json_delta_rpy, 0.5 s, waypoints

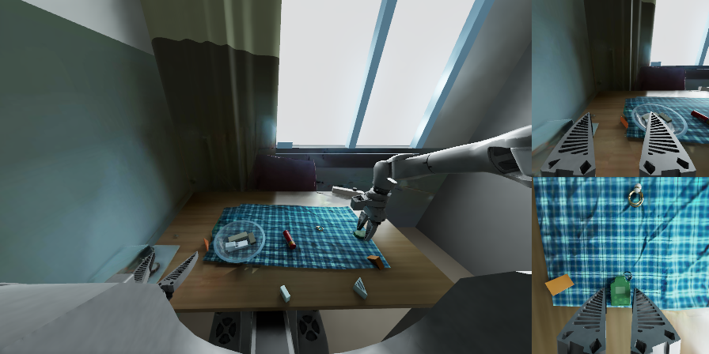R 266 -463 20, 0 -1 -100, 100 -9 0, 57. L 58 291 165, 97 0 -24, 0 -100 0, 118. Base. Camera -243 25 586, 89 -3 -45, -3 -100 1

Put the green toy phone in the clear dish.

{"right": {"position": {"x": 2.3, "y": 0.3, "z": -1.1}, "rotation": {"roll": -0.4, "pitch": 0.0, "yaw": 0.4}, "grip": 0.43}, "left": {"position": {"x": 0.6, "y": -0.1, "z": -0.5}}, "base": {"forward": -0.6, "left": -0.5, "turn_left": 0.0}}
